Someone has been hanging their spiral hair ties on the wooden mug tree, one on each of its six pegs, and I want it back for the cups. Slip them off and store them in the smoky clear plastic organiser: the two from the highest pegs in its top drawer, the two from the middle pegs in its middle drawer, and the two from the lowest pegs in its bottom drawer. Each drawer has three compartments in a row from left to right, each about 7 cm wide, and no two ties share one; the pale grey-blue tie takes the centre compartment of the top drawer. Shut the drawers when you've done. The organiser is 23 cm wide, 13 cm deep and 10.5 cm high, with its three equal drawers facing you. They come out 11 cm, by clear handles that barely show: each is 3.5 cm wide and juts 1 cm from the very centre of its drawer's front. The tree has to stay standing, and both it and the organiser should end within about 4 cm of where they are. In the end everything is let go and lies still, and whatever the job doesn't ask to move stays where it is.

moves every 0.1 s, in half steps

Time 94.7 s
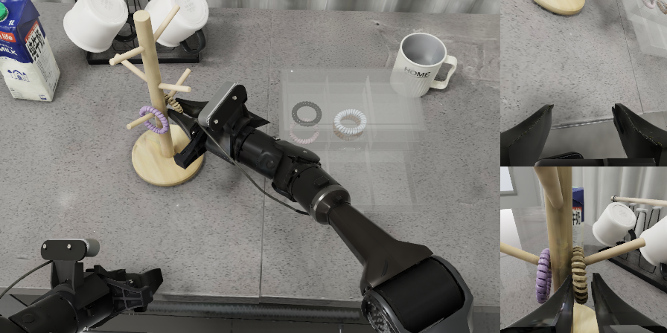C559 R471665375420511558559500581014 L459681312546567558587452486055

R496480496504502500488 L500532504488498505500
R496480496 L500532504488498507500
R502464502 L500532504488498507500
R510448507506502500500 L500532504488498507500
R521446523 L500532504488498505500
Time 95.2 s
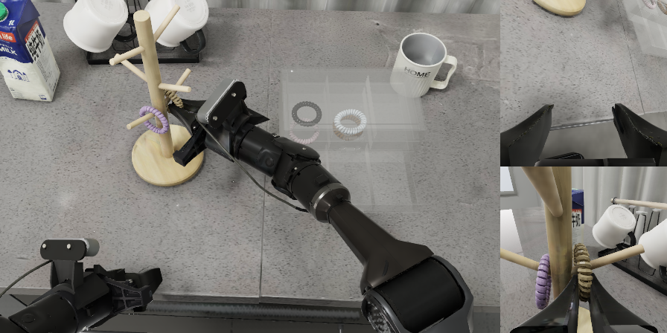C559 R471662376419511558558500581009 L459681313546567559587452486055

R536450536504506500500 L500532504488498505500
R547450548504506500500 L502532502488498505500
R551452553502508500500 L502532502488498505500
R555448557502508500500 L502532502488498505500
R557442559504508500500 L500532504488498507500
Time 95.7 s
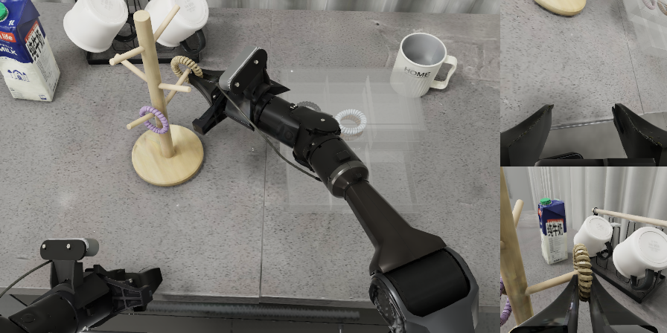C559 R479656386421511560561500580009 L459681313546567559587452487055

R556450539511518489500 L500532504488498507500
R553462521517530477500 L500532502488500507500
R554478501522540463500 L502532502488500505500
R562484491525546453500 L502530502488500505500
R567490476523546445500 L502532502488498505500
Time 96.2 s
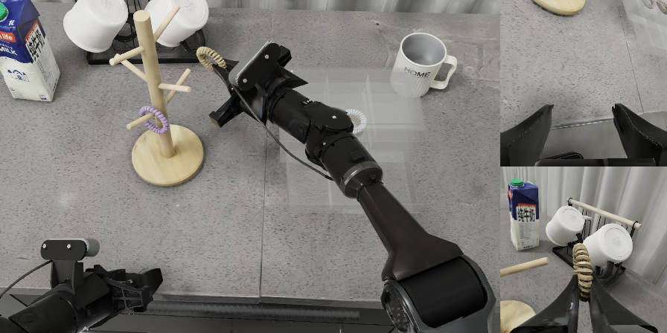C559 R489656388434519573570480568009 L459681312546567558587452486055

R570494468519544441500 L500532502488498505500
R576496460514542435500 L500532504488498507500
R582496455516540435500 L500532504488498507500
R562488471509526449500 L500532502488498507500
R563482479507524452500 L500532504488498505500
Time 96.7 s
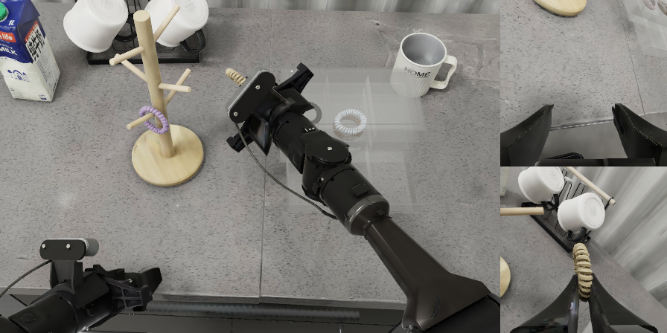C559 R500657381459531586570450552009 L459681313546567559587452487055

R553484483502518458500 L502530502488498505500
R568494468495522446500 L502532502488500505500
R580492456490520434500 L502532502488500505500
R589484449488518429500 L502532502488500507500
R597482447484514423500 L502532502488498507500
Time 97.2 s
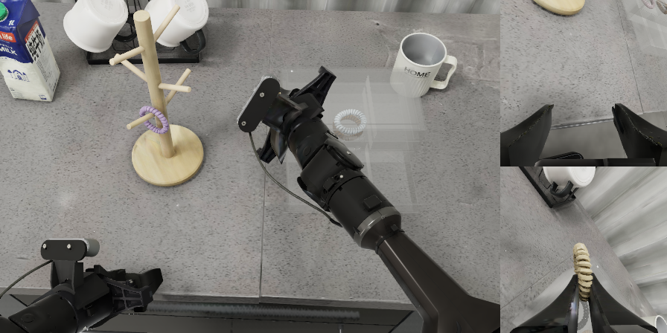C559 R514657375484548586556432548009 L459681312546567558587452486055

R599480447480512423500 L500532504488498507500
R597482451476510425500 L500532504488498505500
R596484455474510429500 L502532502488498505500
R582494465474508435500 L502532502488500505500
R573504474475506441500 L502532502488498505500
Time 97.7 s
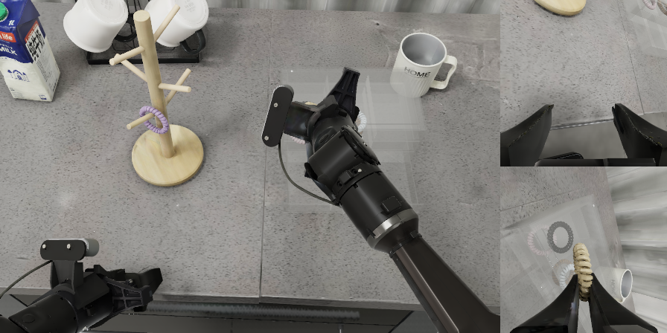C559 R530655366511564576529425559009 L459681312546567559587452486055

R557508485477504449500 L500532504488498507500
R548514491479502453500 L500532504488498507500
R536512496486502465500 L500532504488498507500
R528506498492502472500 L502532502488500505500
R524500501497502478500 L502532502488500505500
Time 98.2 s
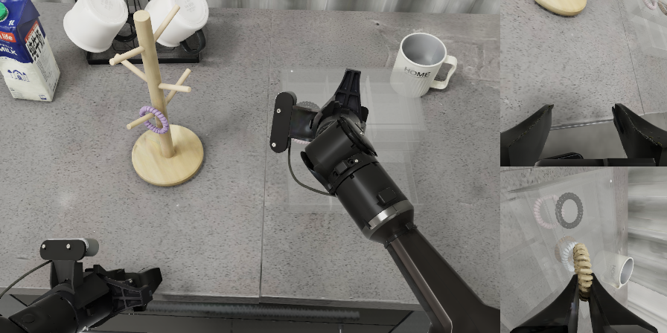C559 R534657364520569569518428567009 L459681312546567559587452486055

R522498501499502480500 L502532502488500505500
R522498501499502482500 L500532504488498505500
R522498501499502482500 L500532504488498507500
R522498501499502482500 L500532504488498507500
R522498501499504482500 L500532504488498507500
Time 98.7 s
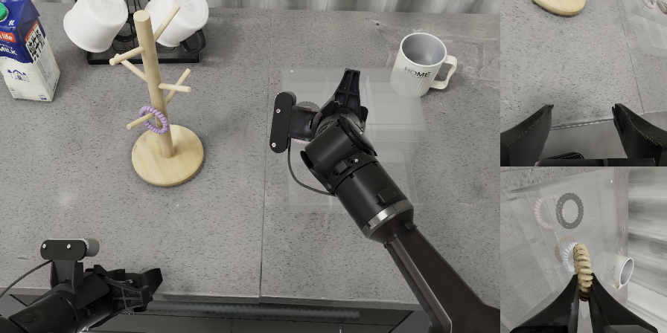C559 R534657364520569569518428567009 L459681313546567559587452486055

R522498501499504482500 L500532504488498505500
R522498501499504482500 L500532504488498505500
R522498501499502482500 L502532502488498505500
R522498501499502482500 L502532502488498505500
R522498501499502482500 L502532502488498505500
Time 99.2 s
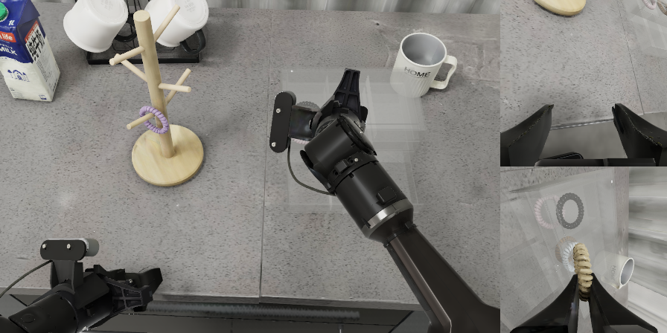C559 R534657364520570569518428567009 L459681313546567559587452486055

R524498501499504482500 L500532504488498507500
R524496501501504482500 L500532504488498507500
R522496501501502484500 L500532502488500507500
R518496503501502484500 L502532502488500507500
R518496501501502484500 L502532502488500505500
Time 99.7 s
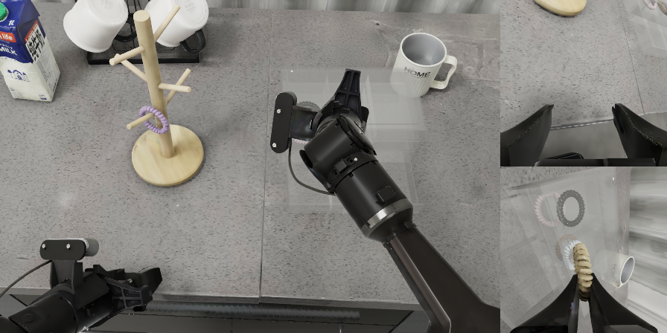C559 R535657364521570568518428568009 L459681313546567559587452486055

R518496501501502484500 L502532502488498505500
R532518468503500484500 L502532502488498505500
R546540433503500484500 L502532502488498505500
R558580419503498488500 L502532504488500507500
R560604425505498490500 L502532502488500507500
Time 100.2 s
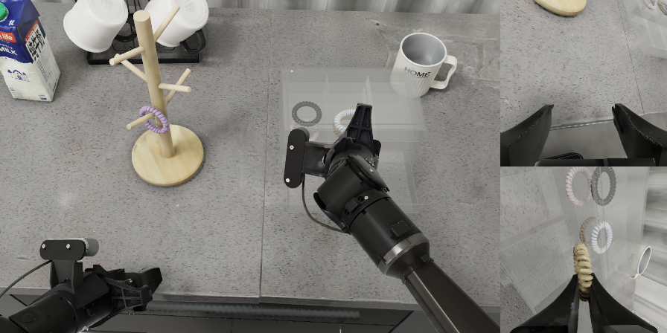C559 R541667353523570567515429569009 L459681313546567559587452487055

R546592465503496490500 L502532502488500507500
R532568502501498490500 L502532502488498505500
R525544527501498490500 L502532502488498505500
R524542533501500488500 L502532502488500507500
R523558527499500486500 L502532502488500507500
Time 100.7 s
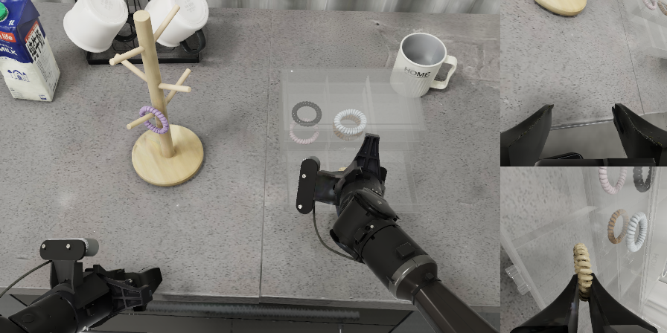C559 R544679352520570569516428568009 L459681313546567559587452487055

R521568519497500486500 L502532502488500507500
R521558511497500486500 L502532502488500507500
R518544505499500486500 L502532502488498507500
R518526503499500486500 L502530504488498505500
R518516503499500486500 L502530504488498505500
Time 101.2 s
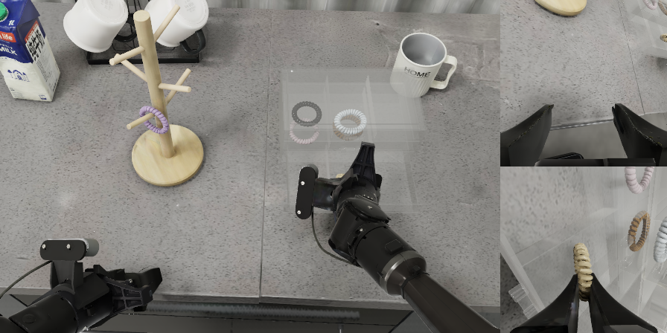C559 R545687354520570569516428568009 L459681313546567559587452487055

R518512501499500486512 L502532504488500505500
R520510501497500486512 L502532502488500505500
R518502493497500486508 L502530502488500507500
R517492487497500486500 L500532504488498507500
R513474473499502486500 L500532504488498507500
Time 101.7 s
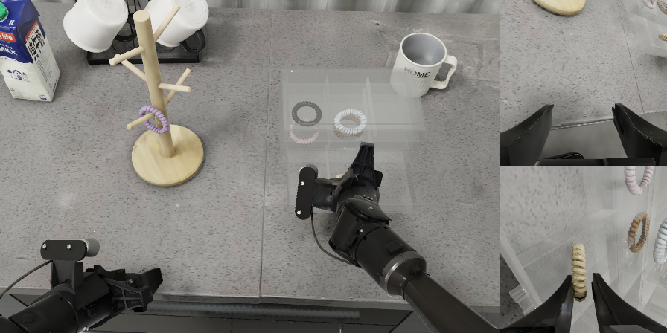C559 R544686353520569569516428568020 L459681312546567559587452486055

R510458461499502486500 L500532504488498505500
R492460464504500502500 L500532504488498505500
R475470473509496520500 L502532504488498505500
R447480487512492537500 L502532502488498505500
R424486494513490549500 L502532502488498505500
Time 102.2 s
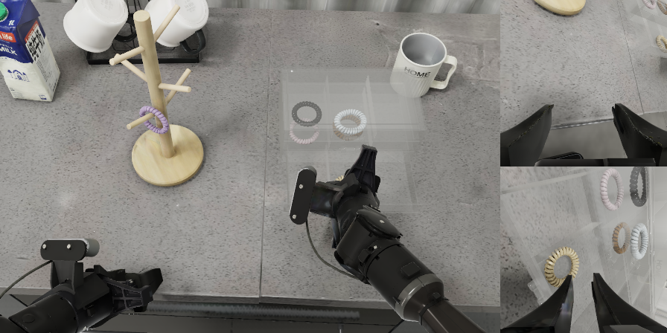C559 R538679349507567574527428564020 L459681312546567558587452486055

R406486501511488555500 L500532504488498507500
R398486502509486558500 L500532504488498507500
R392484504507486560506 L500532504488500507500
R388482506505484560506 L500532504488500507500
R386474506503484562506 L502532502488500507500
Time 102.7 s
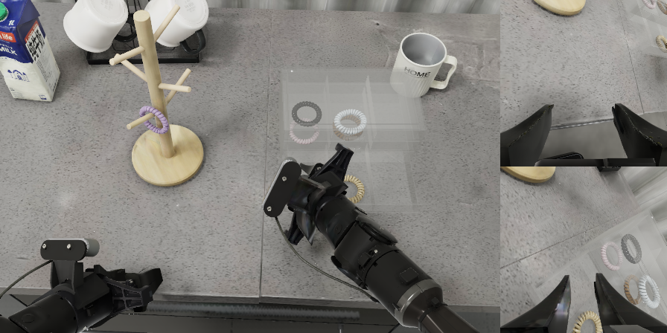C559 R518674350474558577551440562026 L459681312546567558587452486055

R384470506501482564500 L502532502488498505500
R384462506503484564505 L502532502488498505500
R418470506504488544500 L500532504488498505500
R452480505501488524500 L500532504488498507500
R444474505500484532500 L500532504488498507500
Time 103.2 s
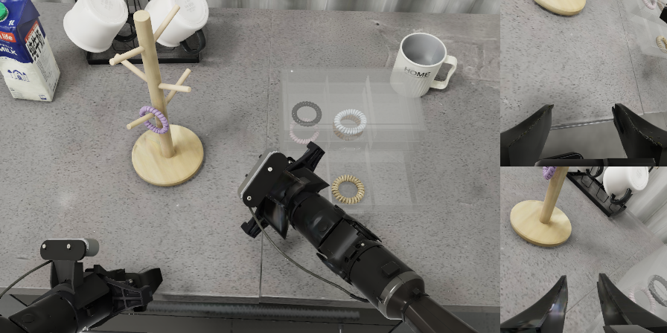C559 R502670351454546576564459565031 L459681313546567559587452486055

R422460504497478546500 L502532502488498505500
R400448505495472560500 L502532502488498505500
R402448503493472560506 L502532502488500505500
R412452505493476556506 L502532502488500507500
R430460510493480550500 L502532502488500507500
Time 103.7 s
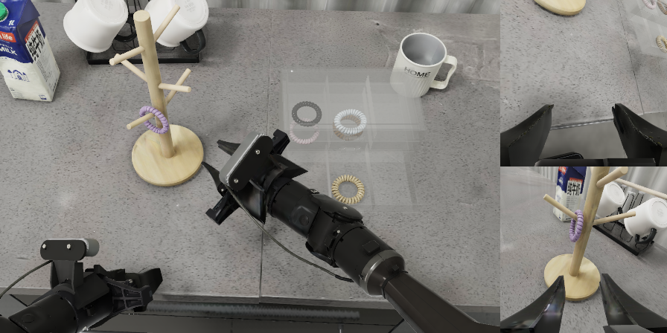C559 R485662352430528566564483575036 L459681312546567559587452486055

R443464511493484546500 L502532502488498505500
R455470512492486540500 L500532504488498505500
R463472514494488536500 L500532504488498507500
R477476511495492526500 L500532504488498507500
R488480505499496518500 L500532502488498505500
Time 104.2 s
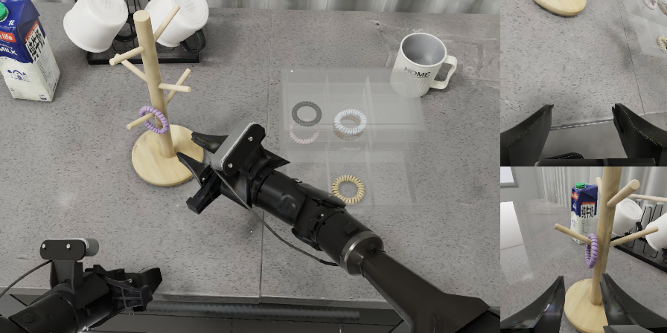C559 R477661354421516559560500580036 L459681313546567559587452486055

R496480502501498512500 L502532502488498505500
R498478500501500510500 L502532502488500505500
R498480500501500510500 L502532502488500505500
R498482500500500508500 L502532502488500507500
R498482500500500508500 L500532504488498507500
